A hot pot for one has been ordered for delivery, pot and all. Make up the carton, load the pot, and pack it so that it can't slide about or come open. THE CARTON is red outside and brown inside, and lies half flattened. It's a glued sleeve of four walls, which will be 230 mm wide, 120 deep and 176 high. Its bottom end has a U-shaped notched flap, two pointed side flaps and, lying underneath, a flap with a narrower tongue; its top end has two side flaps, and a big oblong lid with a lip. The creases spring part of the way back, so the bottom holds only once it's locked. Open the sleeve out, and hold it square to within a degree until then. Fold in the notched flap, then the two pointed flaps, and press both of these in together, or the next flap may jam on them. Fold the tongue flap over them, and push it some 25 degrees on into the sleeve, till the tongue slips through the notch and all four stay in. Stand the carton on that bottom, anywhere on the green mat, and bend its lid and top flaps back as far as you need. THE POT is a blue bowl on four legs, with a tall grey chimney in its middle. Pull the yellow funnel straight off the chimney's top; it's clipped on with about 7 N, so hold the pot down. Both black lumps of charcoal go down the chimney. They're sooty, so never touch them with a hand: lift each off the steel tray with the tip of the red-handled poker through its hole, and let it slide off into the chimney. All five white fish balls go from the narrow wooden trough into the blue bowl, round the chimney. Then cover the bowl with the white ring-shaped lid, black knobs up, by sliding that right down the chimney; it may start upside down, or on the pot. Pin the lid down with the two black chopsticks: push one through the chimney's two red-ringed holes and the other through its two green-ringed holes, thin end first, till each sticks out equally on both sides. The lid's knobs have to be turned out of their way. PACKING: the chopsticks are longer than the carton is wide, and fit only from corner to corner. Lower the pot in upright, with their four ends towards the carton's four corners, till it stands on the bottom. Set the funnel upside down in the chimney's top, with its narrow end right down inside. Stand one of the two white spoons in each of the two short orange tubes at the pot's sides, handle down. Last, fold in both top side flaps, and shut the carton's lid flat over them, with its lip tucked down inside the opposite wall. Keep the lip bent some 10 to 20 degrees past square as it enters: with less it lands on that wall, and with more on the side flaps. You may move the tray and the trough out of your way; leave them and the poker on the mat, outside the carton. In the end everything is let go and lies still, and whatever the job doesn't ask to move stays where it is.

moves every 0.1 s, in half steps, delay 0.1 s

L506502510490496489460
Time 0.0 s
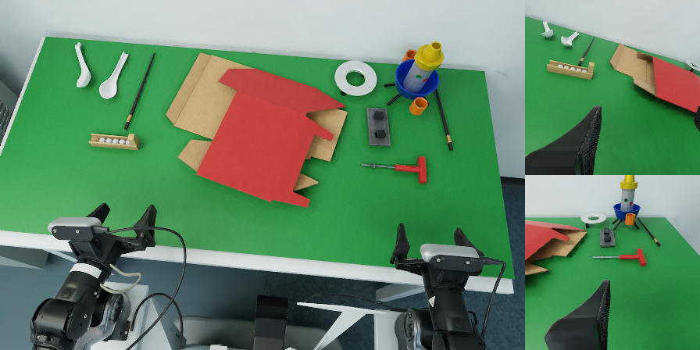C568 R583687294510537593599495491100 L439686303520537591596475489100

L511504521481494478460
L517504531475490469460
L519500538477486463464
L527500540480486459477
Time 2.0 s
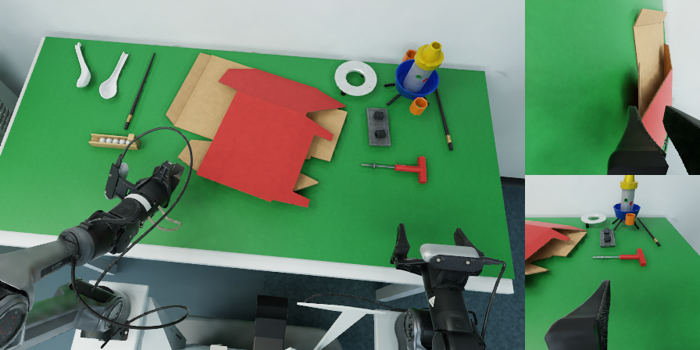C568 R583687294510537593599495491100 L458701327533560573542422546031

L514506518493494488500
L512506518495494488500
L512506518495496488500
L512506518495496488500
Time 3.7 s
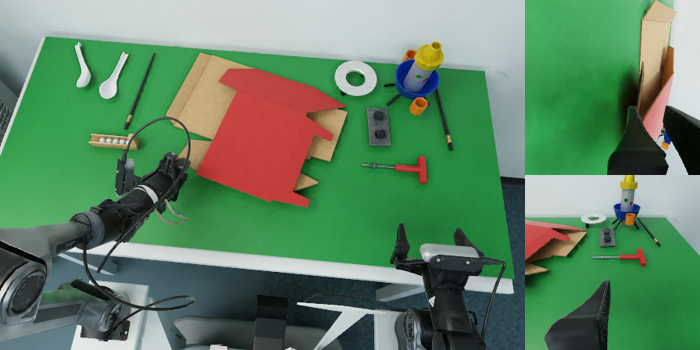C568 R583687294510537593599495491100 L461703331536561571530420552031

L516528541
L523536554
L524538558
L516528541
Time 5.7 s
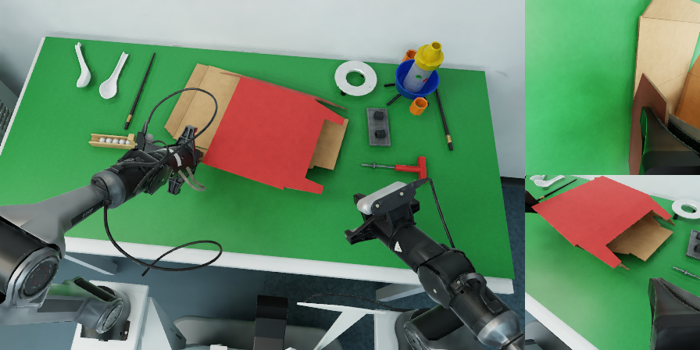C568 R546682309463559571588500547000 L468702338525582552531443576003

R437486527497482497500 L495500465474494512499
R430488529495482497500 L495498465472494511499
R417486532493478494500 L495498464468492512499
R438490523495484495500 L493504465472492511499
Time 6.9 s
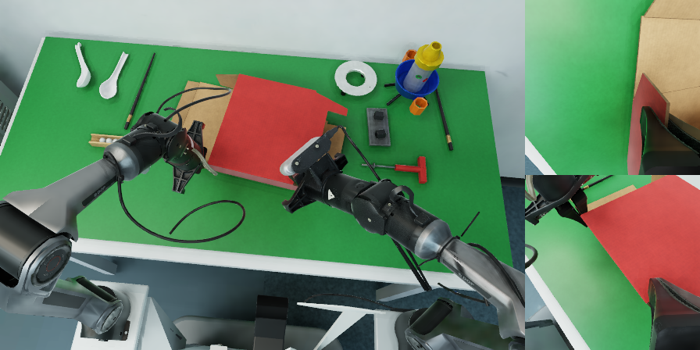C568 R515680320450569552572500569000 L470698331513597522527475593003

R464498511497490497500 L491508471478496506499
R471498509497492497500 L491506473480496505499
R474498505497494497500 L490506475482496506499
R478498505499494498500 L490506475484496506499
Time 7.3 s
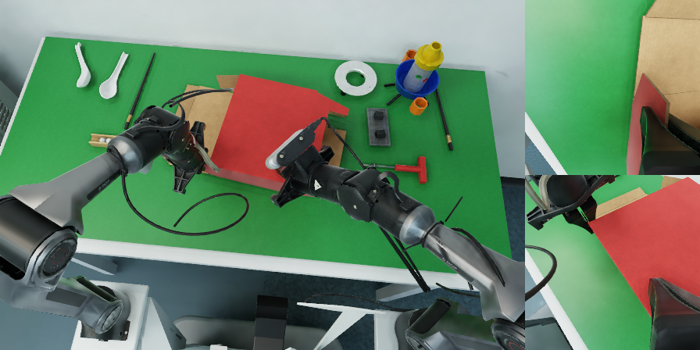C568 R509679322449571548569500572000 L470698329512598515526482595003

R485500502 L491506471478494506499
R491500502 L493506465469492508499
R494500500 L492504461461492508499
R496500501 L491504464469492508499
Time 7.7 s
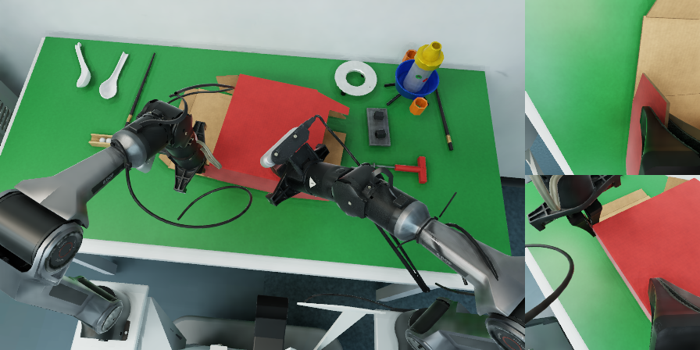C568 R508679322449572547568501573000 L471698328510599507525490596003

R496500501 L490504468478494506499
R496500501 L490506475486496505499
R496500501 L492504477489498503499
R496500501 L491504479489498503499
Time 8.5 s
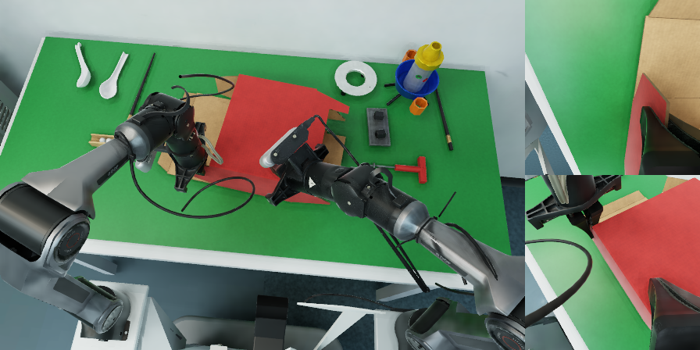C568 R507679322449572547568501573000 L471698327509600500523498597003

L491504479490498506499
L491504481490498506499
L489504480490498506499
L489504479490498506499
L489504480491498504499
L489504480491498504499
L491504479490498506499
L491504479490498506499
L491504479491498504499
L489504480491498504499
L489504480490498506499
L491504479490498506499
L491504479491498504499
L489504480491498504499
L489504480490498506499
L491504479490498506499
R501520504500506500500 L491504479491498504499
R502542509500512500500 L489504480491498504499
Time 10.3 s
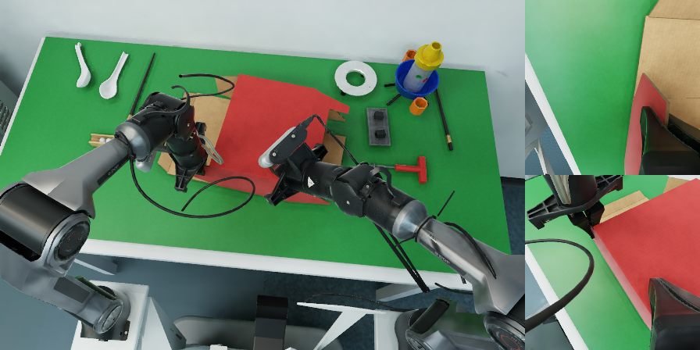C568 R507680322449572547567500574000 L471698327509600500523498597003

R503558511499518502500 L489504480490498506499
R508568510500520500500 L491504479490498506499
R507546506499514502500 L491504479491498504499
R508534500498508499500 L491500481491498504499
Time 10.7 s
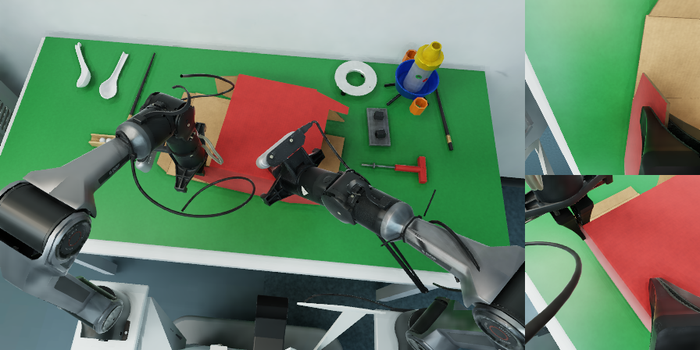C568 R506685325452570552574500568000 L470699327508600499523499597003

R510532494495502495500 L492498481493498504514
R511530490493502494500 L493498480493498504510
R513530491493500494500 L492498481493498502506
R513530491493500494500 L494498484493498502500
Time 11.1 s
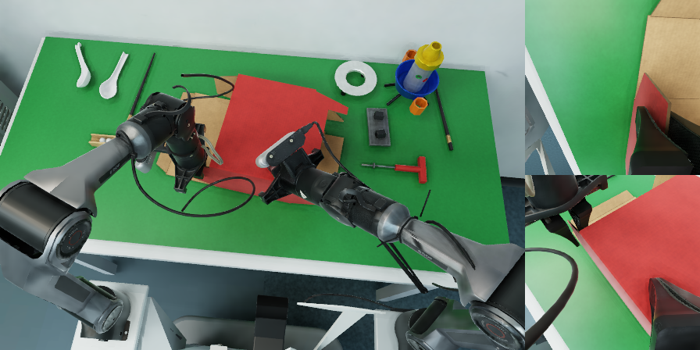C568 R506686326452569554575500566000 L470699326508600498523500597013

R513530491493500494500 L494498484495498503500
R511530490493502494500 L493498486
R513530491493502494500 L498502491492500490500
R513530491493502494500 L501504496490500475500
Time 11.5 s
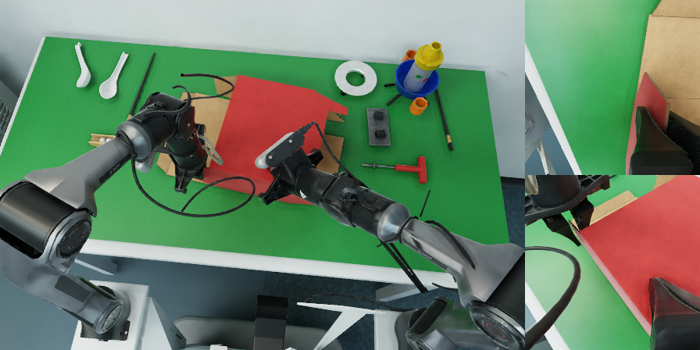C568 R506686325451569554574500567000 L470699326509600498523500597012

R513530491493502494500 L504508501489502464500
R513530491493502494500 L507510504490504460500
R513530491493502494500 L511512505490504460500
R513530491493502494500 L514512504490504460500
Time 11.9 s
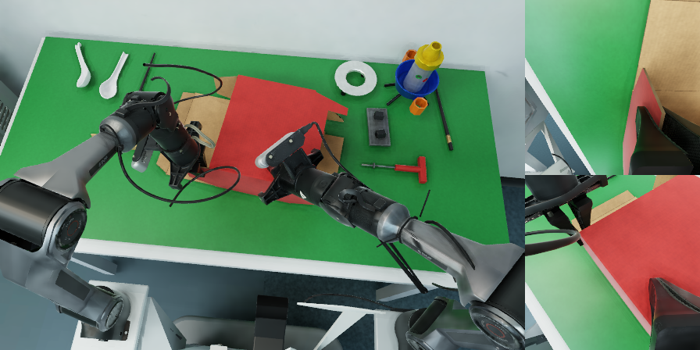C568 R506686326451569554575500567000 L471700327527596493524500597012

R513530491493500494500 L521512499491502464500
R515530491493500494500 L524510494493502471500
R515530491494500492500 L523508490493500480500
R513530489491502494500 L517504490495500488500
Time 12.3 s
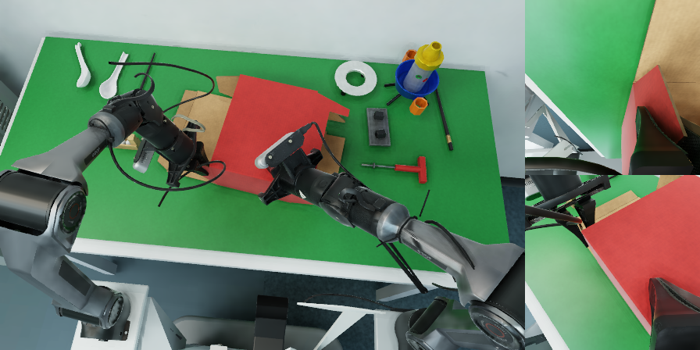C568 R506686325451569554574500567000 L473701329543589489525499597012

R515530490491502494500 L515504490494498490500
R515530491493502494500 L518504488494498490500
R515530491493502494500 L520504487495500488500
R515530491491502494500 L522506487495500488500
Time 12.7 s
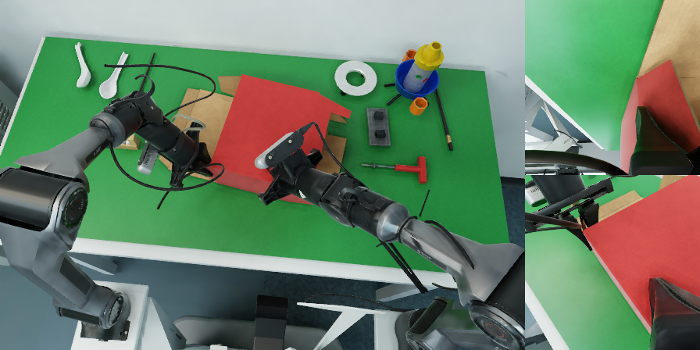C568 R505686325451569554574500567000 L475702328549587489525499597012

R515530490491502494500 L516504488494500492500
R515530490493502494500 L511502489495498495500
R515528491493504494500 L507502489
R515528491491504494500 L504502491
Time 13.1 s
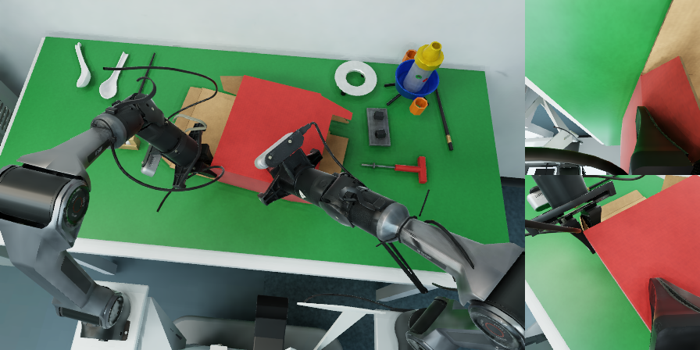C568 R505686325451569554574500567000 L477702328553584488525498597012

R515530491493502494500 L504500491
R515528490494500492500 L503500490
R515528490494500492500 L503500490
R513528489493502494500 L503500490
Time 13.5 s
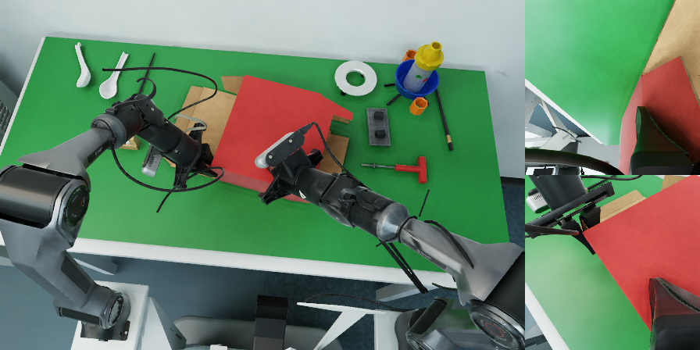C568 R506686326451569554574500567000 L478702328553584489524498597012

R513528489493502494500 L503500490
R515528490491502494500 L503500490
R515528491493502494500 L503500490
R515528491494500492500 L503500490
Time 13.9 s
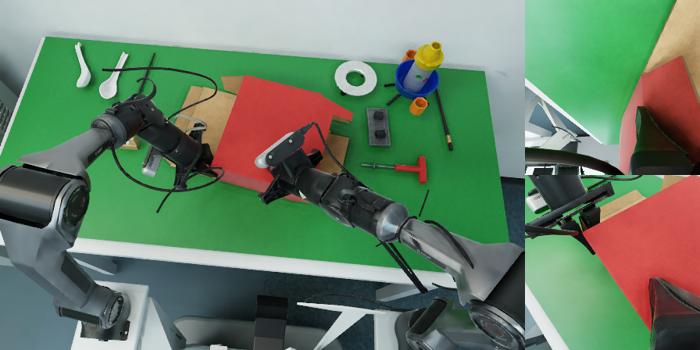C568 R506686326451569554574500567000 L478702328553584489524498597012

R515528490493502494500 L502500492
R515528490493502494500 L502500494
R513528489493502494500 L502500494
R515528490493502494500 L502500494
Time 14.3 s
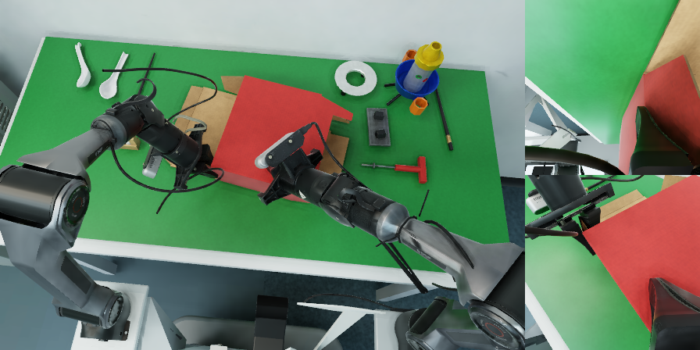C568 R506686326451569554574501567000 L478702328554584488524499597012

R515528491493502494500 L499500496
R515528491494500492500 L501500496
R515528490494500492500 L501500496
R513528489493500494500 L501500496
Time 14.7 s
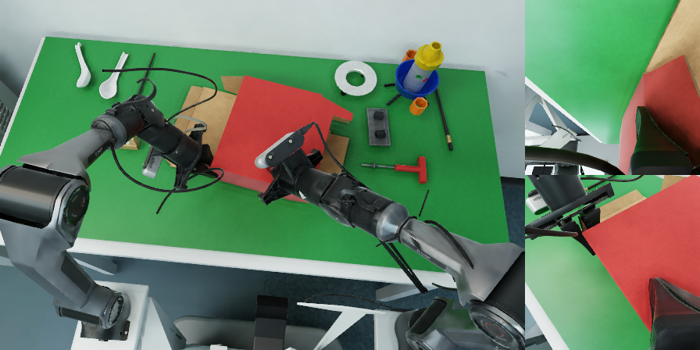C568 R506686326451569554574500567000 L478702328554584488524499597012

R513528489491502494500 L501500496
R513528489491502494500 L502500494
R515528490491502494500 L501500496
R515528491491502494500 L501500496
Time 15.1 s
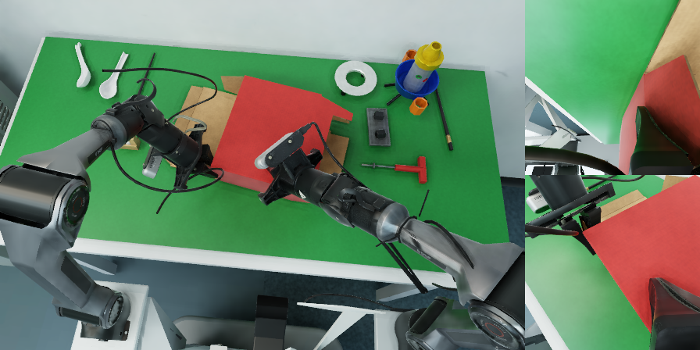C568 R505686325451569554574500567000 L478702328554584488524499597012

R515528491491502494500 L501500496
R515528490493502494500 L501500496
R515528490493502494500 L501500496499502502488
R515528490491504494500 L501500496498502501488
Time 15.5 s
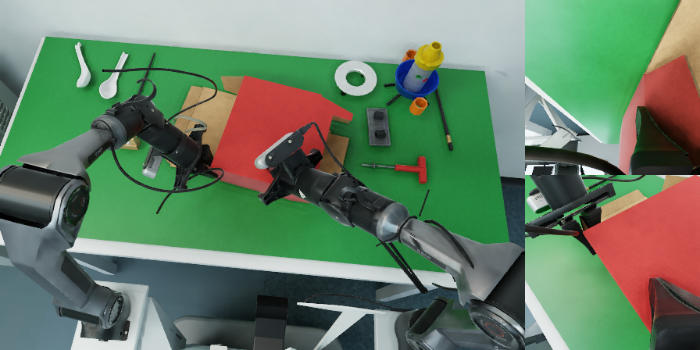C568 R505686326451568554574500567000 L478702328554584488524498597008

R515500490492504492500 L499500496
R515470490494504492500 L499500496
R515460490496504493500 L499500496
R517444498505508495500 L499502496
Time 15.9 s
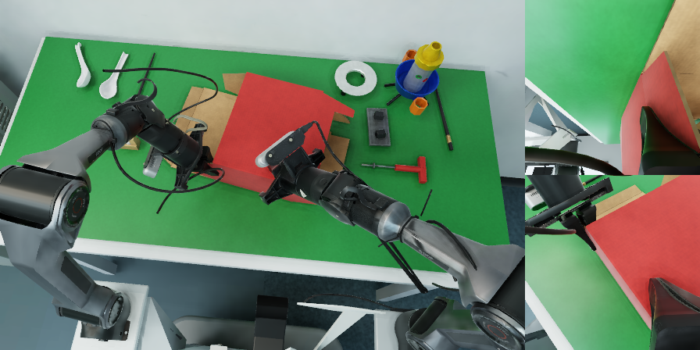C568 R507685325454572552575500566000 L478702328554584489524498597003

R523434508513512497500 L499504498493500502498
R541458525522512504500 L499504498493502502498
R556486538530510512500 L497504497493502502498
R565510544527502522500 L497504497
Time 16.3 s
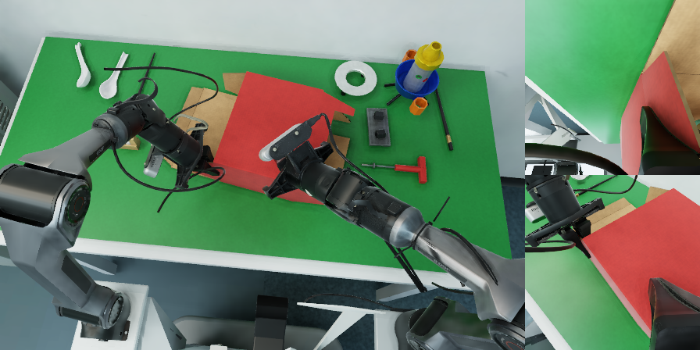C568 R511677327457568560578494562000 L478702328554583488524499597003

R564520540518496527500 L497504495
R548512529513490522500 L497504495
R538504520506490518500 L497504495
R533500515501490511500 L497504495
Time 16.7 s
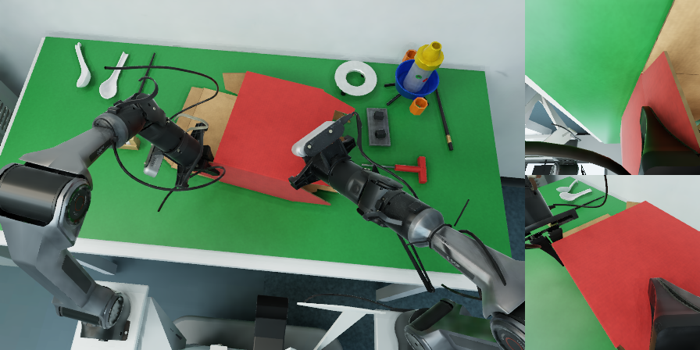C568 R521679334450555567579496562000 L478702328554583487524500597003

R532502513498494506500 L497504495
R527508509497494503500 L497504495
R523510506495496503500 L497504495
R519508505495496503500 L497504495
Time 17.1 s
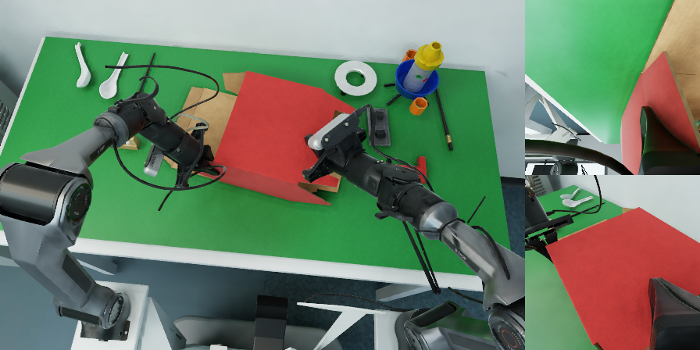C568 R525678337446552566576498565000 L479702328553584487524500597003

R517508505 L497504495
R517506507 L497504495
R516502508497498503500 L497502495
R514500508 L497502495
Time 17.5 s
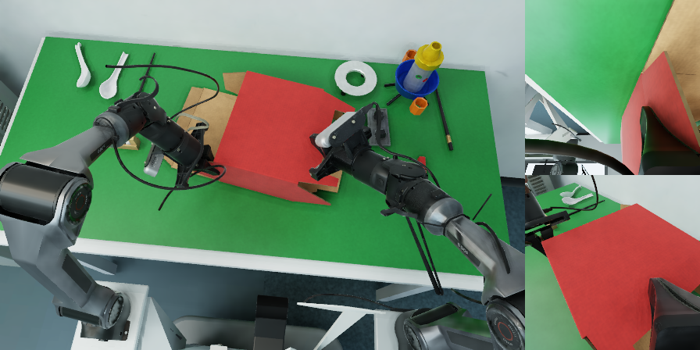C568 R528679338445553564575499566000 L479702328553584487524500597003

R509500504 L497502495
R504500501 L497502495
L497502497
L497502497
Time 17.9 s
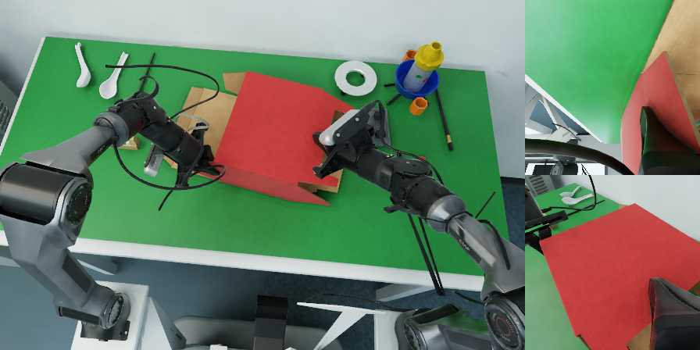C568 R529679339444553563575499566000 L479702328553584487524500597003

L499502498
hold
hold
hold
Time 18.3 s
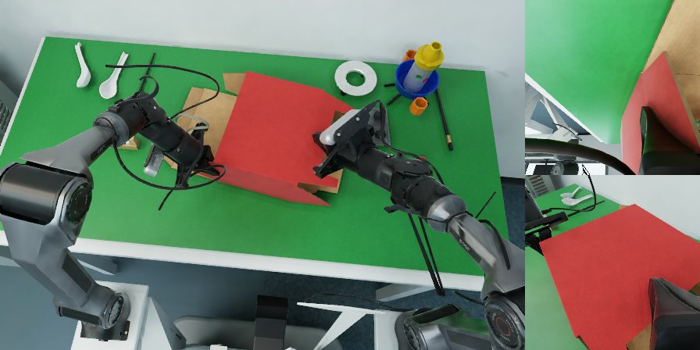C568 R529679339444553563575500566000 L478702328553584486524501597003

hold
hold
R478500482
R454500463
R451502458499502498500
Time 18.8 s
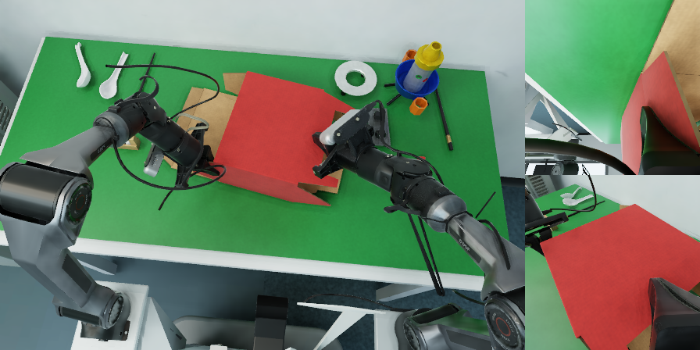C568 R528679338443553563575501566000 L478702328553584486524501597003

R449502451497504495500
R448504447497506495500
R457506451497506495500
R459514450493502494500
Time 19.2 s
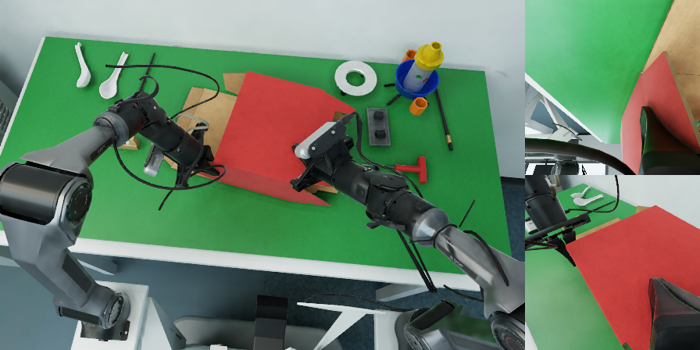C568 R517678331444554563575500566000 L478702328553584486524501597003

R456524447487498494500
R471520461491496496500
R485530479495498497500
R496544493
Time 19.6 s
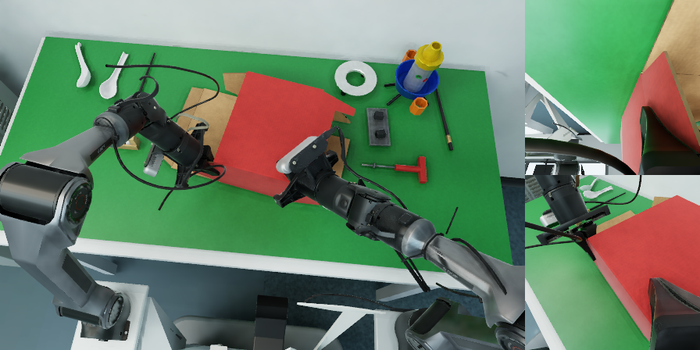C568 R511681324444557560574502567000 L478702328553584486524501597003

R499540496
R502540494
R503538495502502501500
R502538494
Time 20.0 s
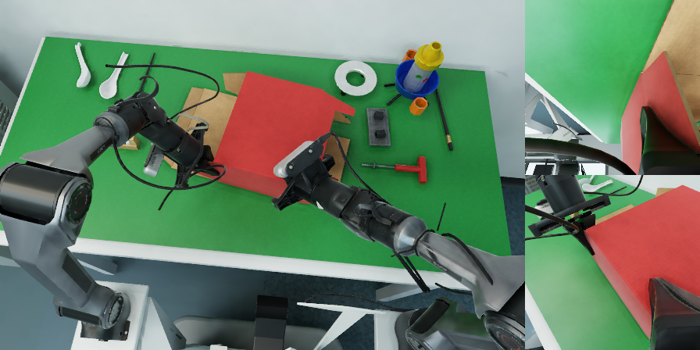C568 R510685325444557560574502567000 L478702328553584486524501597003

R503542490
R506542487495500495500
R508540484494502492500
R511540482492504490500
